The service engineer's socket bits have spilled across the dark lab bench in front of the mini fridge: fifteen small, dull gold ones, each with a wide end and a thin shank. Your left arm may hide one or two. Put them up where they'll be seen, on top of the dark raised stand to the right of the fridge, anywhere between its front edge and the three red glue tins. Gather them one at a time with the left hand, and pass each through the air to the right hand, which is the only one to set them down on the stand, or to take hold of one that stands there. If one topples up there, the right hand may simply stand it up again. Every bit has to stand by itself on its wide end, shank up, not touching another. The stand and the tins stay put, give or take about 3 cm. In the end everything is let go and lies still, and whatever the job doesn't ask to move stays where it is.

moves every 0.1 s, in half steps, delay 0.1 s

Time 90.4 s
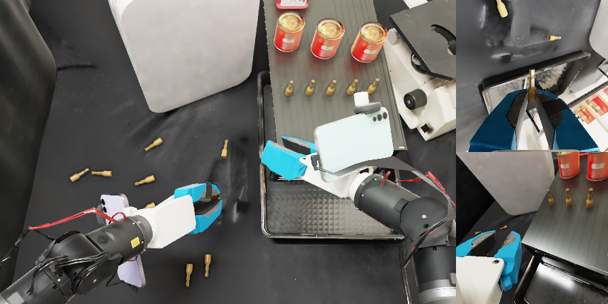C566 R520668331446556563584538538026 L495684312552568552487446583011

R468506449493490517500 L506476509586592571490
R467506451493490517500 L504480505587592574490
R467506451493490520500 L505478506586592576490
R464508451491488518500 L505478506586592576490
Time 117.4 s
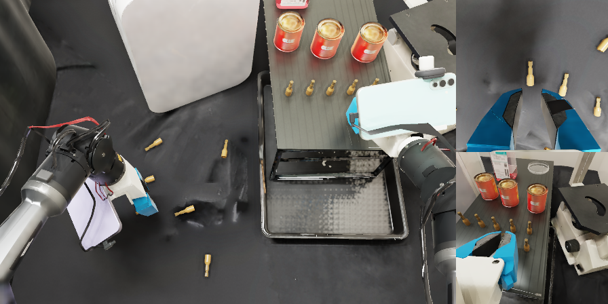C566 R563666355490557581599499513005 L457708317509599508452497588025

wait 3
R500506500 L502518501
R500510500 L504532501497500500500
R500514500 L504540501
R499512502 L507536508
R499508502 L507528510
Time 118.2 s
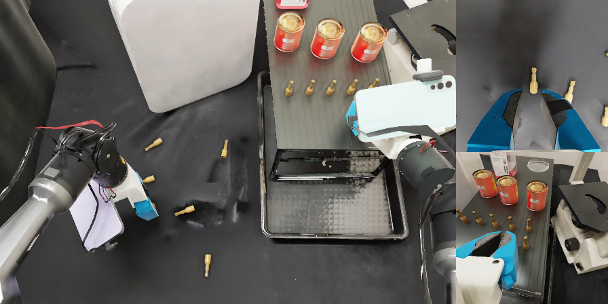C566 R563668355491558581599498513005 L457713316508600505452500588025

R499504502 L507522510
R499502502 L506520509503500500500
R499502502 L506520509
R499504502 L506520509
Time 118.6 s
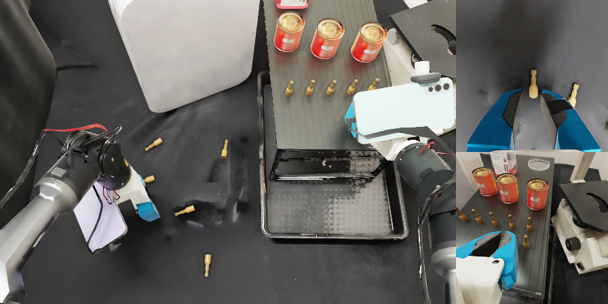C566 R563669355491558581599498513005 L458716316508600505452500588025

R499504502 L504518508
R499504502 L504512508
R497504500 L504506508
R497504500 L504504508
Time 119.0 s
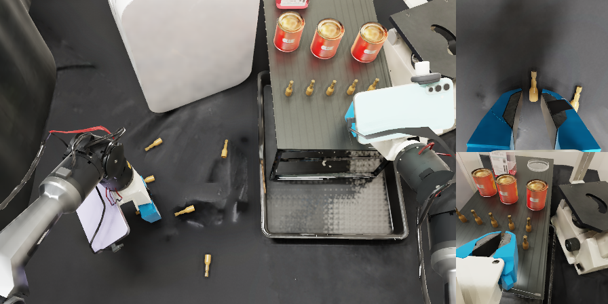C566 R563669355491557582599498512005 L458719316508600504452500588025

R498504499 L502502507
R498504499 L502502507
R498504499 L504502505
R498504499 L504502505
R497504498 L502500504
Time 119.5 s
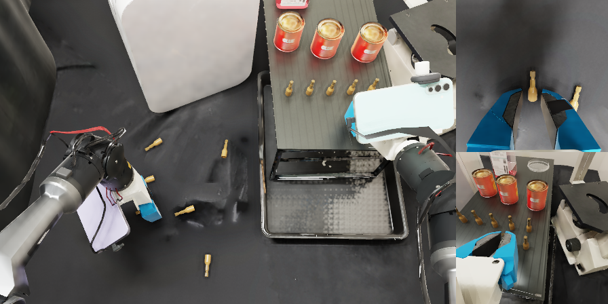C566 R563669355491557582599498513005 L458719317508600505452499588025

R497504498
hold
hold
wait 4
R498502499499498502514 L500502500497500500486
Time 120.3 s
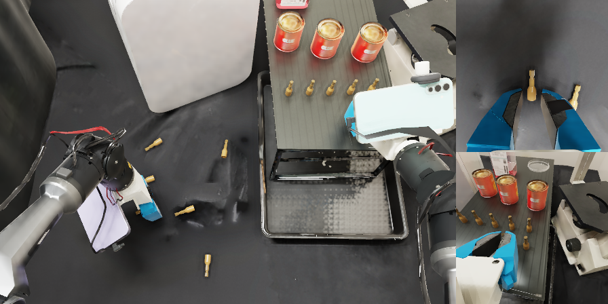C566 R563669355491557582599498513005 L458719317508600506452499588025

R498502499499498502514 L500502500498500499486
R498502499500498500510 L500502500500500500487
R503494502 L500500503500502500494
R505490504 L502500501500500500495
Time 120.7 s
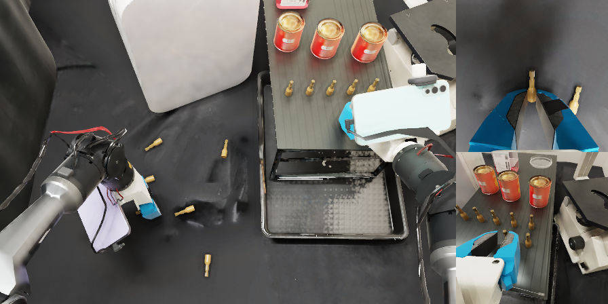C566 R562671354489558581599499514018 L458720317508600505452499588011

R506488505
R505490504
R505476486 L500482500
R505462469 L498464499
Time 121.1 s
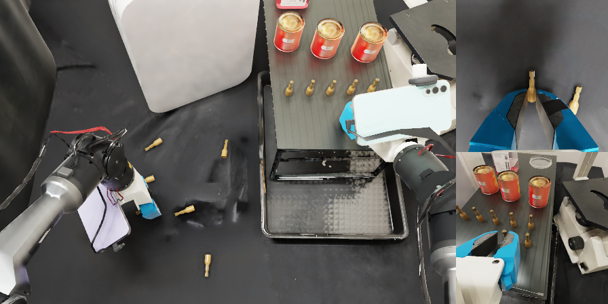C566 R562671354489558581599499514018 L458720317508600505452499588011

R496460455498494509500 L508440499510508493490
R484464448494486518500 L515422494519516484490
R470474453493482522509 L531414488524520481490
R458480456495482521509 L544418481524520481490
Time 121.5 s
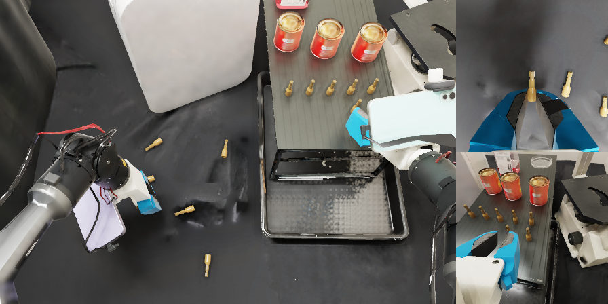C566 R563667348484559579599506516020 L460711318512598512456495590011

R454482461497484518500 L550424480523518482490
R457482463498486513500 L557428480522516484490
R458484466499486512500 L565430483522516484490
R458488466499488512500 L568428486525516483490
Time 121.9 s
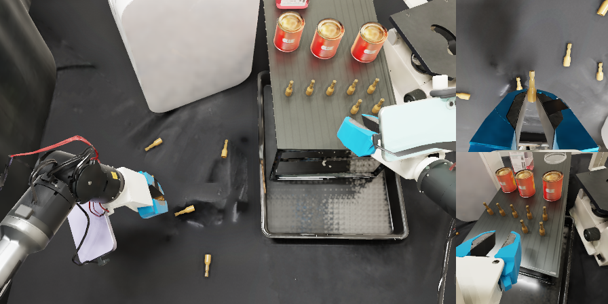C566 R557666343472559576596516523026 L467699315522595522464487593011

R467492473498490509500 L552446491518510486490
R459496467496490512500 L531468495524548505490
R450500460495488514500 L514484498533586522490
R439502455495488516500 L510488500544618535490
